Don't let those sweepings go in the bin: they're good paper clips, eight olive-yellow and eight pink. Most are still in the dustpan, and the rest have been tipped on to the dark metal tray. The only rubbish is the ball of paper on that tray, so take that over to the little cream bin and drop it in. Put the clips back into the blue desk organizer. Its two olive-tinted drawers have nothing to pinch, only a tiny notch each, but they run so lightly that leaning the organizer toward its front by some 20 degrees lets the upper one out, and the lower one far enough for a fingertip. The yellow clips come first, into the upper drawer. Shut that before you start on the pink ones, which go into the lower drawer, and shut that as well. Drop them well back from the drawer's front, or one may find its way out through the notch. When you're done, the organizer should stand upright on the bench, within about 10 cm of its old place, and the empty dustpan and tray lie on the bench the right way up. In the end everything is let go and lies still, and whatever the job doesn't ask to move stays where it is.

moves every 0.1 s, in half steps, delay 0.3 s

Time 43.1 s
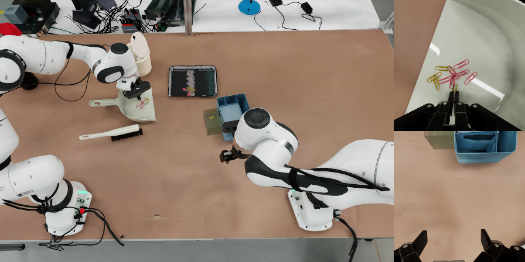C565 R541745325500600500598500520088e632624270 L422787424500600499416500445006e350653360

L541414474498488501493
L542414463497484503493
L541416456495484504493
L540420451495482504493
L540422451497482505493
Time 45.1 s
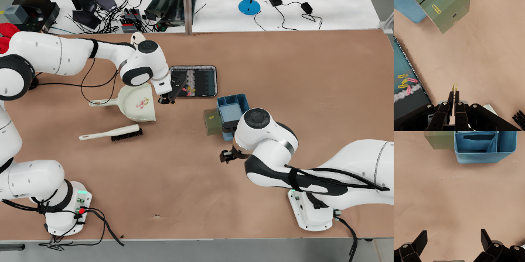C565 R541745325500600500598500520088e632624270 L472760401515599498453505412006e368641351

L581492466495460494493
L583492468495460494493
L584492467495460494493
L585494468495460491493
L587496467495460491493
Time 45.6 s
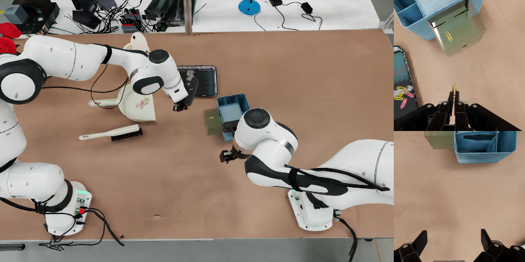C565 R541745325500600500598500520088e632624270 L487760394520598500474505404006e376642350

L586496465494462492493
L583498468494462492493
L563498479495472494493
L557502484495474494493
L549504488495476494493
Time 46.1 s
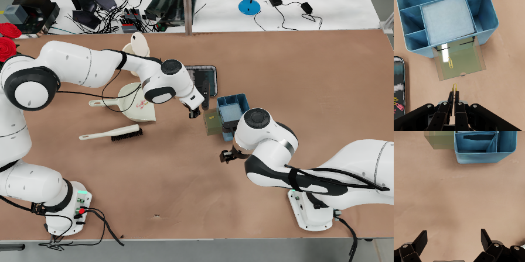C565 R541745325500600500598500520088e632624270 L503760386525597503495504400006e386643347

L546504490493476495493
L544504490493478495493
L532504494495484497493
L529504497496486498493
L524504498497488497493
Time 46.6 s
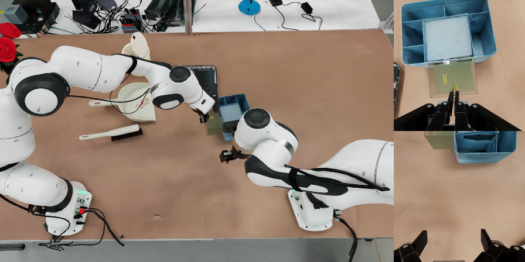C565 R541745325500600500598500520088e632624270 L512759382528596505509503400006e392644345

L526504497497486497493
L525504495497488497493
L526504494496488498493
L525504495496488498493
L520504499496490498493
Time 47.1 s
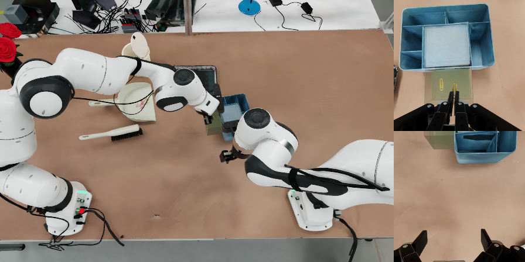C565 R541745325500600500598500520088e632624270 L516759380529596506515502401006e395645344

L514506501497492500493
L511506504497492500493
L508506504497494500493
L508504504497494500493
L507504502
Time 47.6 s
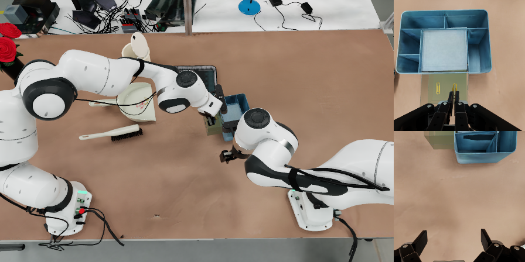C565 R541745325500600500598500520088e632624270 L519759379530595506518501402006e397645344

L507504502
L504504502
hold
hold
hold
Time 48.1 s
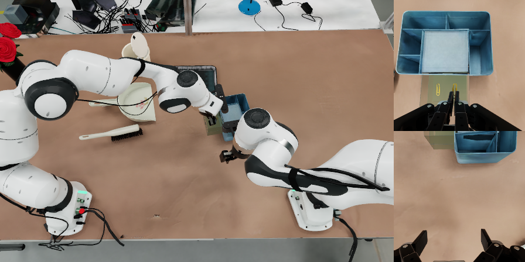C565 R541745325500600500598500520088e632624270 L520760379530595506520500402006e397646344

hold
L496498498
L496500498
L496500498
L496500498
L496500498
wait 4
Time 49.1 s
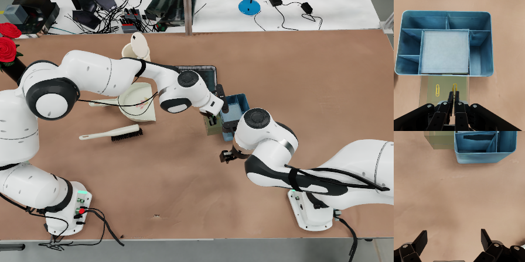C565 R541745325500600500598500520088e632624270 L520760379530595506521500402006e398647345

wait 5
L498518501
L498538501
L498558501
L502572499
L509558498
L514540499499500493493
L516520500499500493514
L517508502499500493510
L517504502499500493510
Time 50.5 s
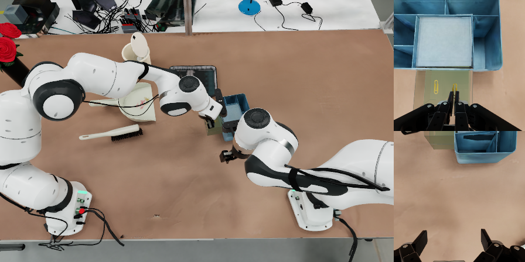C565 R541745325500600500598500520088e632624270 L518768379526596507521501402006e400649345

L517504502499500493500
L514480501499500493500
L508456501
L500432516499494498500
L489414525496490501500
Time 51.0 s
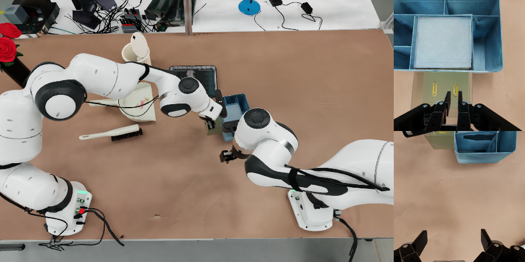C565 R541745325500600500598500520088e632624270 L519769379528596507521501402016e400650346

L471428547492480506500
L457452561490472510500
L452480571489468512500
L452498574489466512500
L453512572486462511500
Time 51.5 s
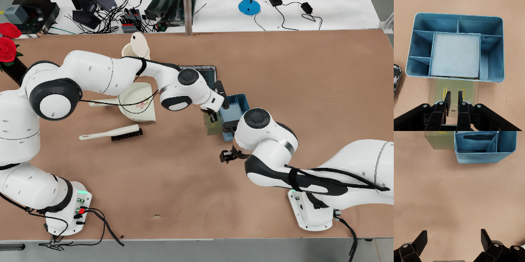C565 R541745325500600500598500520088e632624270 L520759385530595509527500404016e398648345

L459518570486458511500
L465528568485456510500
L472534567483454511500
L477540566483454511500
L478542568483454511500
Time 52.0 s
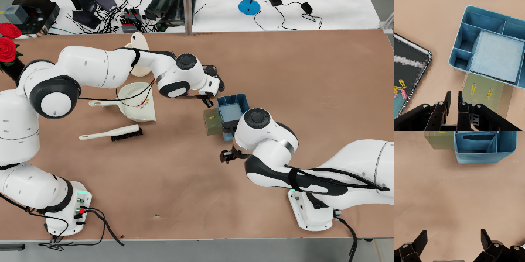C565 R541745325500600500598500520088e632624270 L512759401523597511549499413016e397648346

L478544568485454510500
L479544569485454510500
L478546570483454511500
L478546570482454510500
L481546571484454508500
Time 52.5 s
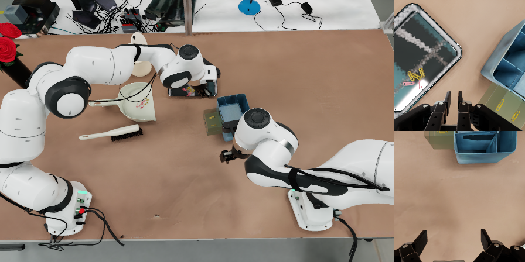C565 R541745325500600500598500520088e632624270 L506765416514598511573498432016e401655350

L482548569484454508500
L486548558485464507500
L490548550485472504500
L497536528488482502500
L498536523490490500500
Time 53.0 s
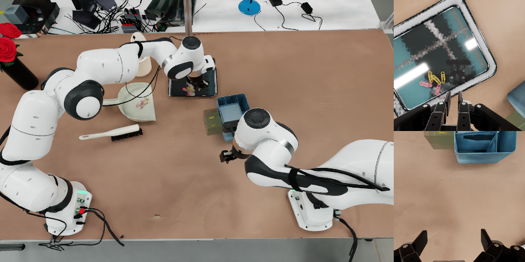C565 R541745325500600500598500520088e632624270 L500772430505600508590499456016e405666354

L497532518492496499500
L493532516492498499500
L493526511490498500500
L492524506490500500500
L494522505490502500500
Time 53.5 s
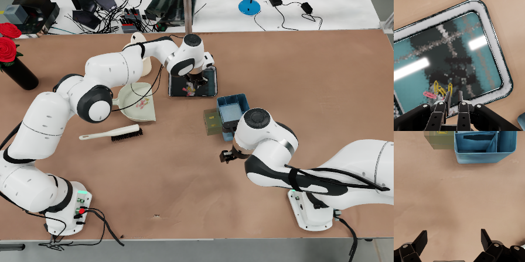C565 R541745325500600500598500520088e632624270 L498778437503600507594500465016e408677356

L494522505492502499500
L493522504492502499500
L491522505492504499500
L491522505492504499500
L493518501492504499500
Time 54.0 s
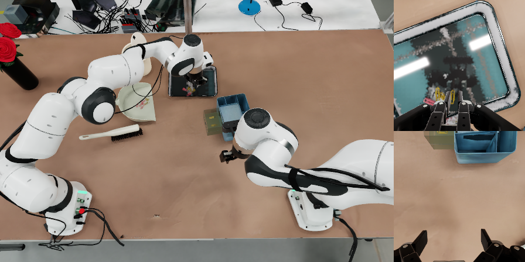C565 R541745325500600500598500520088e632624270 L498781440503600507594500466016e409681357

L493514498492504499500
L495510494490504500500
L495508494490504500500
L495506494492504499500
L494508492492504499500
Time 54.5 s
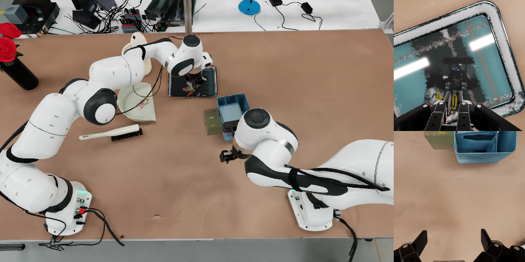C565 R541745325500600500598500520088e632624270 L497783442503600507594500466016e410684357

L493508495493502501500
L495504497
hold
hold
hold
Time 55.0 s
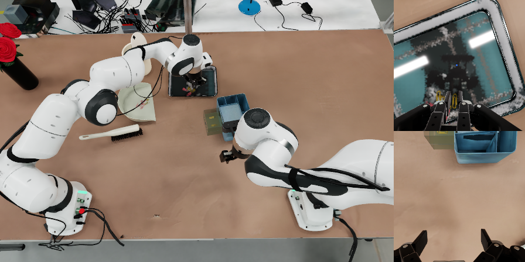C565 R541745325500600500598500520088e632624270 L497784441503600504594499465016e410685357

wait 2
L502504499500502500500
L502510499500502497500
L502512499
L503512500
L504512502
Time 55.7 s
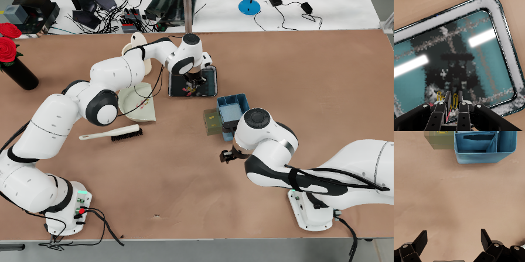C565 R541745325500600500598500520088e632624270 L497784441502600503594499465016e410686357

L503512503
L504512505
L505512506
L505512506
L505510506
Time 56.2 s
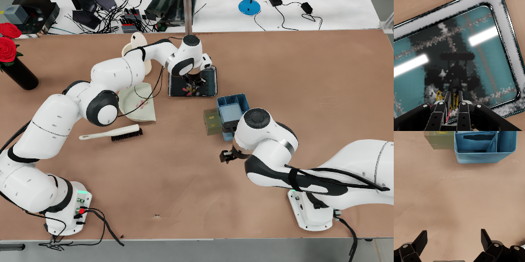C565 R541745325500600500598500520088e632624270 L496786440502600502593499464016e410687358

L505510506
L505510506
L505510506
L505510506
L505508506503502497483
L504508505503502497483
L501508502502500499487
L501508502502500499494
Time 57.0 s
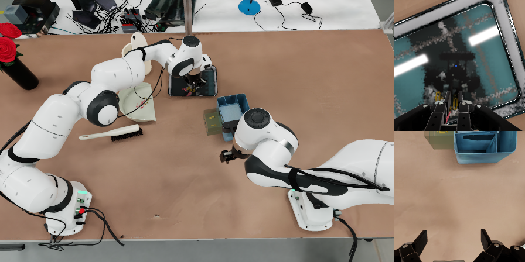C565 R541745325500600500598500520088e632624270 L496787441502600503593499464015e410687358

L498492501502500499494
L500476503502500499494
L502458493502502499494
L504442483500504500494
L512426464502510499494
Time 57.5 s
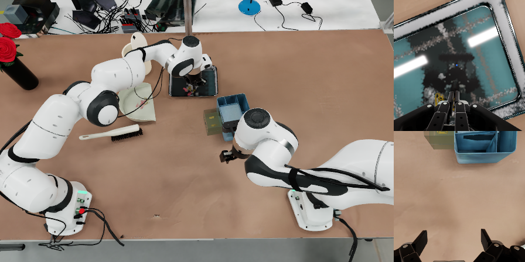C565 R541745325500600500598500520088e632624270 L497787441503600503593498464006e410687358

L515416443502514499494
L515414428502518499494
L510416421501520502494
L505418421503520503494
L502420421504520502494
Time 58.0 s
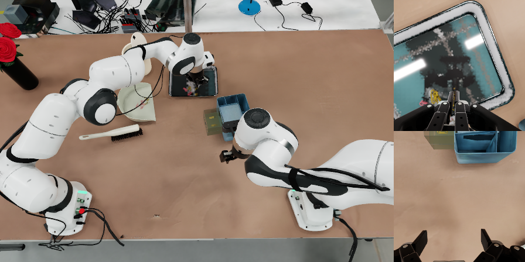C565 R541745325500600500598500520088e632624270 L502779439506600505592496460006e410682357

L502422421504520502493
L501424419506520501494
L499434420506524501494
L497444422507526499494
L499458420509534498494
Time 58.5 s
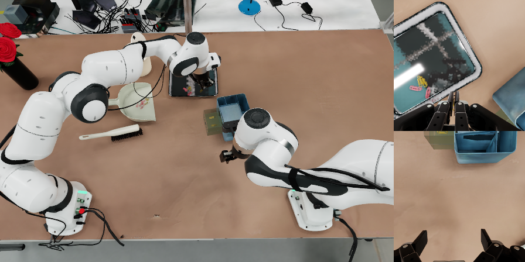C565 R541745325500600500598500520088e632624270 L508767427509599505586494449006e408669353

L499468420510542497493
L499476418513548497493
L499482418515550496494
L500484415515550496493
L500486415513550494493
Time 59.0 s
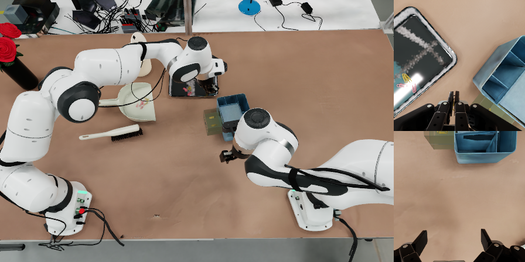C565 R541745325500600500598500520088e632624270 L514760415515599506574493433006e406659349

L501484416513550494493
L499484423513548494493
L492484440513536497493
L488484448512532498493
L487484453510528500494
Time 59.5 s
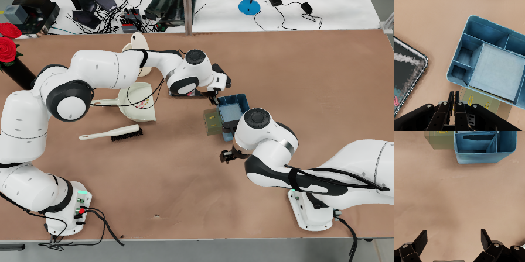C565 R541745325500600500598500520088e632624270 L520760401523597506550494413006e403654347

L488482458510524500493
L488484463510522500494
L486484467508518501493
L486484470508516501493
L485482473508514501493
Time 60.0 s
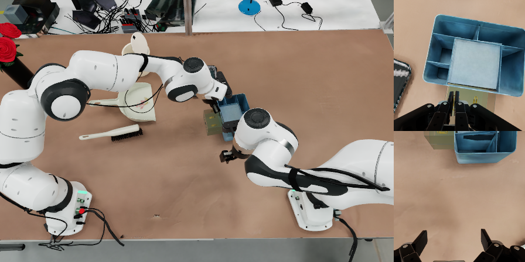C565 R541745325500600500598500520088e632624270 L523761393528596505533496406006e402652347

L485482473508514501493
L485482473507514499493
L482484478506510501493
L480484485505508503493
L478484489505504503493
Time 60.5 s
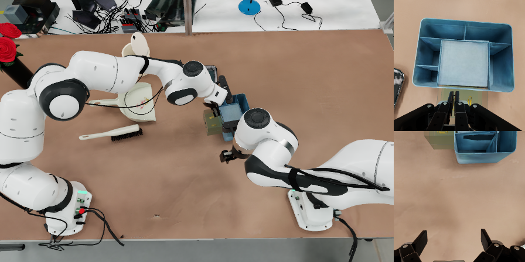C565 R541745325500600500598500520088e632624270 L524761389530595505524497403006e401652347

L480482491505504503493
L480482488505502503493
L480484488505502503493
L481484490
L485488494
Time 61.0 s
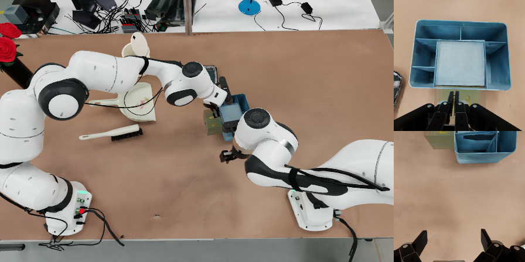C565 R541745325500600500598500520088e632624270 L524761388531595504521498402006e401652347

L490494498
L496500498
hold
L503504500
L504502502
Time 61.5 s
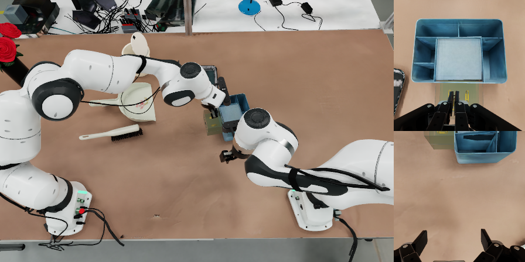C565 R541745325500600500598500520088e632624270 L522758387530595506520500402006e399649345

L507500502
L507500502
L505500503
L507500502
L505502503
L505502503
L505502503
L505502503
L505502503
L504502502
L504502502
L503504500
L503504500
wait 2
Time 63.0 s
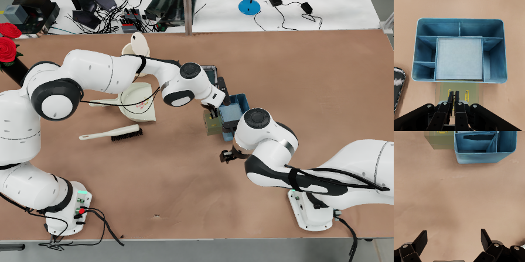C565 R541745325500600500598500520088e632624270 L522758387530595507521500402006e399648345

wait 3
L502514499
L500530500
L500546500
L500556503
L498560504
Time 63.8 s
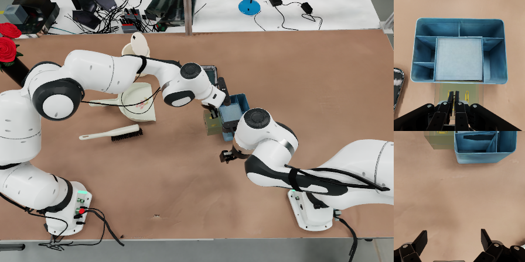C565 R541745325500600500598500520088e632624270 L522759387530595506521500402006e400649346

L499558506
L501538507
L501520507
L502504509502498499518
L500498510503498500518
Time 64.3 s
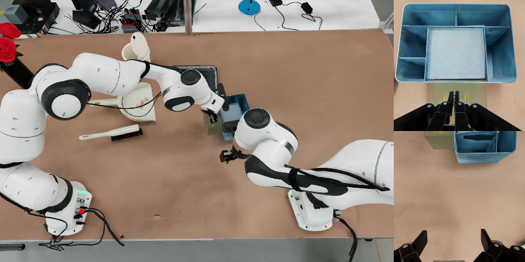C565 R541745325500600500598500520088e632624270 L522769386530595505519499402006e402653348

L499496508503498500517
L498498507503498500507
L497476505
L497450503
L489426512500492503500
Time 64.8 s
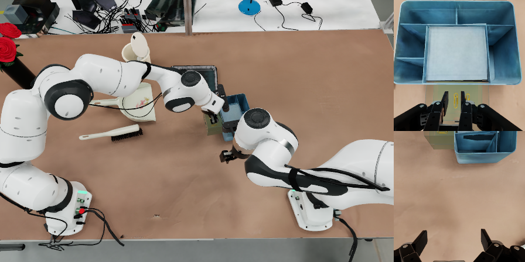C565 R541745325500600500598500520088e632624270 L522770386530595505519499402025e402655348

L478406518497486505500
L460426536492474509500
L446450550489466512500
L438480559486460511500
L434500565485456513500
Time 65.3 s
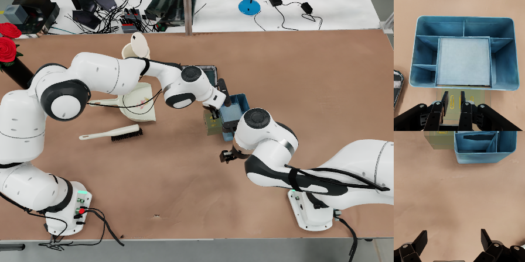C565 R541745325500600500598500520088e632624270 L523762390531595508524501403024e402652347

L437510562485454513500
L443514557485454513500
L452518552485454513500
L460524549483452511500
L466532546483452511500
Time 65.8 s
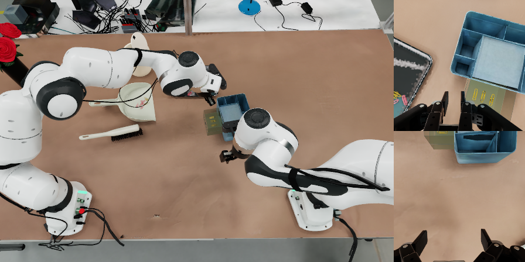C565 R541745325500600500598500520088e632624270 L514759404523597511548498412024e400650347

L467538548483450511500
L468540550483450511500
L470542551483450511500
L470542551482450510500
L470542551482450510500
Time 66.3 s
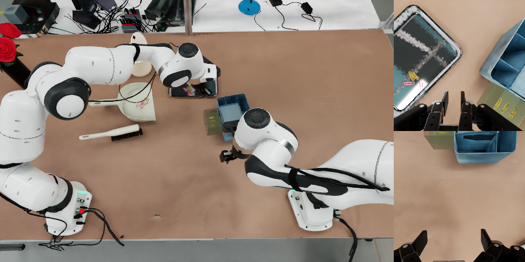C565 R541745325500600500598500520088e632624270 L506763415514598511572497431024e401654348

L468540552482450510500
L469540554482450510500
L472542551482452510500
L475544549482452510500
L480544542484462506500
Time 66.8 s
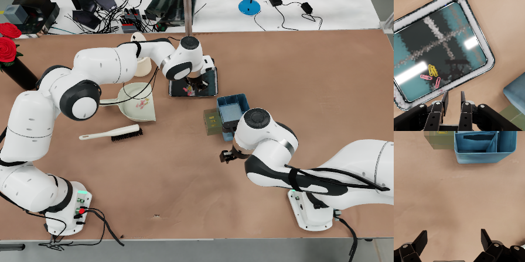C565 R541745325500600500598500520088e632624270 L498769427505600507591498458024e405662352

L485544536487472503500
L487544529488484502500
L488542523490490500500
L490536516490494500500
L494526508492496499500
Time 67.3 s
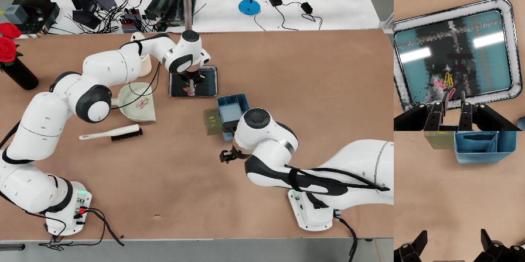C565 R541745325500600500598500520088e632624270 L493776437499600503598501481024e408674355

L493522504492498499500
L491520502492500499500
L491520502492500499500
L488520502492500499500
L488522502490502500500
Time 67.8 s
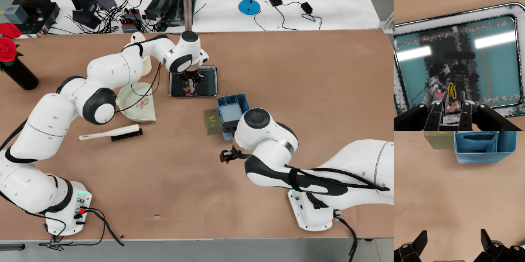C565 R541745325500600500598500520088e632624270 L492781441499600503599501484024e409681357

L488522502490502500500
L490516498492502499500
L493512495492502499500
L494508492492504499500
L494506492492504499500
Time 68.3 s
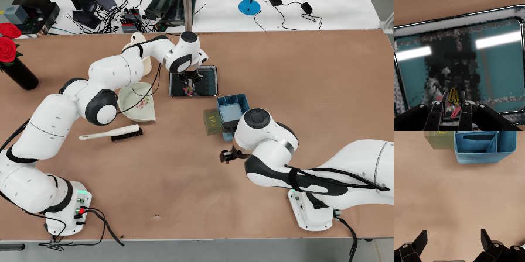C565 R541745325500600500598500520088e632624270 L491784443499600502599502485024e410684357

L494506492492502499500
L494508492492502499500
L492506494492502499500
L495506497494502499500
L496502498
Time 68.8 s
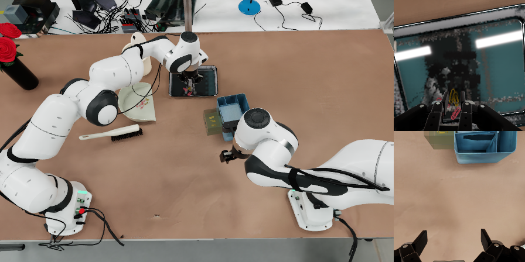C565 R541745325500600500598500520088e632624270 L491784443499600502599501485024e410685357

hold
hold
hold
hold
hold
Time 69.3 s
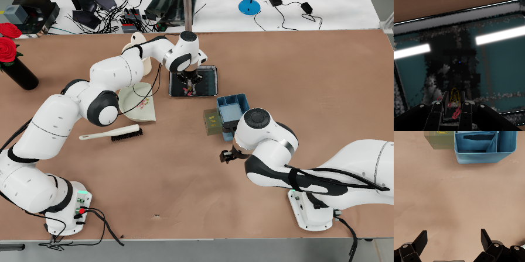C565 R541745325500600500598500520088e632624270 L490785442499600499599501484024e410686358

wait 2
L502502499
L502506499
L502510499
L502512499
L502514499
L503514500
L503514500
L504512502
L504512502
L504514502
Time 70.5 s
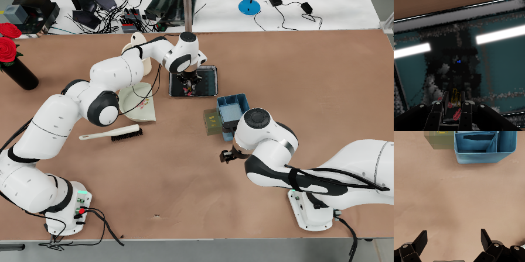C565 R541745325500600500598500520088e632624270 L489787442498600498599501484024e410687358

L504514502
L504514502
L504514502
L504514502
L504514502500500497475
L504512502500500497475
L501512502502500499479
L497512503502500499489
L495490504500500500493
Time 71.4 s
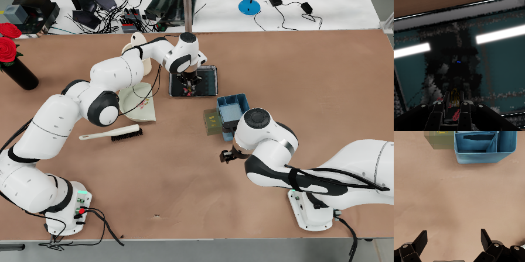C565 R541745325500600500598500520088e632624270 L490787442499600498599501484016e410687358

L495470504500500500493
L495448504500500500493
L498426504
L497430500
L496444495
L492462491
